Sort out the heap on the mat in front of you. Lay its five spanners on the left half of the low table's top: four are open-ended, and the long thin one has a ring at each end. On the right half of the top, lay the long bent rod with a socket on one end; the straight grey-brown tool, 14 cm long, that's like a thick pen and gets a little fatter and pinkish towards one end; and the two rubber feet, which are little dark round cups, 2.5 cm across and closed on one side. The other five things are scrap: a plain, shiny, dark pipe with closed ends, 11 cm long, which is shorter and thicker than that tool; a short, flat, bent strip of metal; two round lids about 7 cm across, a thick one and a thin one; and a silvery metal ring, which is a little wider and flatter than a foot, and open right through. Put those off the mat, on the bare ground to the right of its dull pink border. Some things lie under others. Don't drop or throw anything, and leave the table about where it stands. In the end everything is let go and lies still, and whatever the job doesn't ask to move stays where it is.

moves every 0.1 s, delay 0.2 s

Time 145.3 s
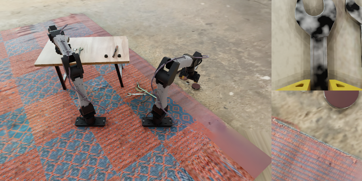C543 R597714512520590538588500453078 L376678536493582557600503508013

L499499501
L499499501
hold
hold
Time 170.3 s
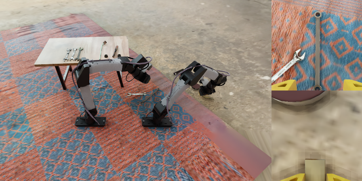C543 R628750509489593535597503523015 L515698492542576550576500435037

R499494504503499499500 L496530495495503509500
R499494504 L496531495495503509500
R499494503 L496530495495503509500
R499494502 L496530495495503509500
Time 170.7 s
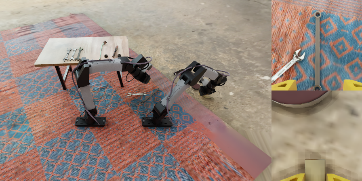C543 R629750510489593536597502524015 L515698492542576549576500435037

R499494502 L496530495495502508500
R499494502 L496530495495502508500
R499494502 L496531495495502509500
R499494502 L496531495495502509500
R499494502 L496530495495502509500
R499494502 L496530495495502508500
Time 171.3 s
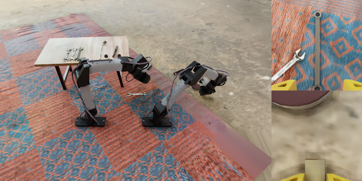C543 R629750510489592537597501524015 L515698492542576549576500435037

R499495501 L496530495495502508500
R500495501 L496530495495502508500
R501495501 L496530495495502509500
R502495501 L496530495495503509500
